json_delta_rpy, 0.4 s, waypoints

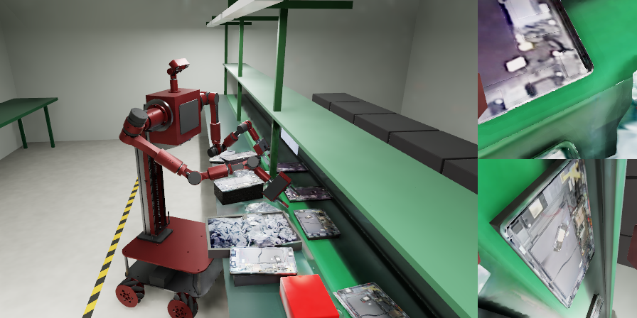R 736 -102 79, 82 -3 -58, 58 -2 82, 92. L 464 431 89, 55 1 -83, 2 -100 0, 92. Camera 1030 -1740 911, -32 88 -34, 94 34 0

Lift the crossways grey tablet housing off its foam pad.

{"right": {"position": {"x": 2.1, "y": -0.6, "z": -5.4}, "rotation": {"roll": 0.4, "pitch": 0.3, "yaw": 0.5}}, "left": {"position": {"x": -0.3, "y": 0.1, "z": -0.3}, "rotation": {"roll": -0.1, "pitch": 0.0, "yaw": 0.0}}}
